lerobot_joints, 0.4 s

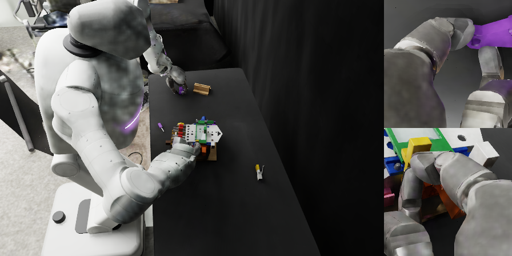R joints 86 -59 -27 108 57 -24 -12, 372 -61 128, 47 88 -8, 44 -16 88, 0, tips -37 -91 189, -38 -94 189, -24 -78 97, -5 -82 91, 16 -87 80. L joints 88 -58 -63 80 -82 -42 -4, 338 429 13, 5 -3 -100, 100 8 5, 12, tips -42 84 193, -42 104 193, -25 77 99, -5 79 94, 14 83 85. Camera 259 -829 1058, 8 68 -73, 99 -12 0
{"right_j1.pos": 85.5, "right_j2.pos": -58.6, "right_j3.pos": -27.4, "right_j4.pos": 107.9, "right_j5.pos": 56.7, "right_j6.pos": -24.1, "right_j7.pos": -11.6, "right_grip.pos": 0, "right_thumb_x.pos": -36.9, "right_thumb_y.pos": -91.1, "right_thumb_z.pos": 189.2, "right_index_x.pos": -37.7, "right_index_y.pos": -94.0, "right_index_z.pos": 189.2, "right_middle_x.pos": -24.3, "right_middle_y.pos": -77.8, "right_middle_z.pos": 96.6, "right_ring_x.pos": -4.5, "right_ring_y.pos": -81.7, "right_ring_z.pos": 91.4, "right_little_x.pos": 16.2, "right_little_y.pos": -87.3, "right_little_z.pos": 80.5, "left_j1.pos": 88.0, "left_j2.pos": -58.4, "left_j3.pos": -63.1, "left_j4.pos": 79.7, "left_j5.pos": -81.6, "left_j6.pos": -42.1, "left_j7.pos": -3.7, "left_grip.pos": 13, "left_thumb_x.pos": -41.5, "left_thumb_y.pos": 83.8, "left_thumb_z.pos": 192.8, "left_index_x.pos": -41.5, "left_index_y.pos": 103.7, "left_index_z.pos": 192.8, "left_middle_x.pos": -25.3, "left_middle_y.pos": 76.8, "left_middle_z.pos": 99.4, "left_ring_x.pos": -5.3, "left_ring_y.pos": 79.2, "left_ring_z.pos": 94.0, "left_little_x.pos": 13.7, "left_little_y.pos": 82.8, "left_little_z.pos": 84.6}

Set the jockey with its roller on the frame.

{"right_j1.pos": 86.0, "right_j2.pos": -59.7, "right_j3.pos": -27.6, "right_j4.pos": 108.4, "right_j5.pos": 56.2, "right_j6.pos": -24.0, "right_j7.pos": -12.4, "right_grip.pos": 0, "right_thumb_x.pos": -36.9, "right_thumb_y.pos": -91.0, "right_thumb_z.pos": 189.2, "right_index_x.pos": -37.6, "right_index_y.pos": -93.8, "right_index_z.pos": 189.2, "right_middle_x.pos": -24.3, "right_middle_y.pos": -77.8, "right_middle_z.pos": 96.6, "right_ring_x.pos": -4.5, "right_ring_y.pos": -81.7, "right_ring_z.pos": 91.4, "right_little_x.pos": 16.2, "right_little_y.pos": -87.4, "right_little_z.pos": 80.4, "left_j1.pos": 91.0, "left_j2.pos": -60.1, "left_j3.pos": -64.3, "left_j4.pos": 82.3, "left_j5.pos": -83.2, "left_j6.pos": -40.9, "left_j7.pos": -4.5, "left_grip.pos": 0, "left_thumb_x.pos": -41.5, "left_thumb_y.pos": 83.8, "left_thumb_z.pos": 192.8, "left_index_x.pos": -41.5, "left_index_y.pos": 103.7, "left_index_z.pos": 192.8, "left_middle_x.pos": -25.3, "left_middle_y.pos": 76.8, "left_middle_z.pos": 99.3, "left_ring_x.pos": -5.3, "left_ring_y.pos": 79.2, "left_ring_z.pos": 94.0, "left_little_x.pos": 13.7, "left_little_y.pos": 82.8, "left_little_z.pos": 84.6}
